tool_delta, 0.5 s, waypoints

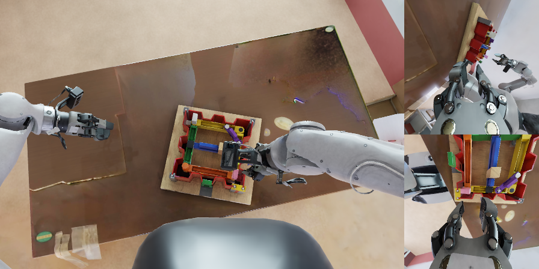R 125 830 153, -39 92 2, 15 4 99, 37. L -277 834 264, 83 56 4, 53 -81 27, 15. Camera 1005, 0 96 28, 100 0 0

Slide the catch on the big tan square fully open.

R441538490497492501501 L500500500500500500501
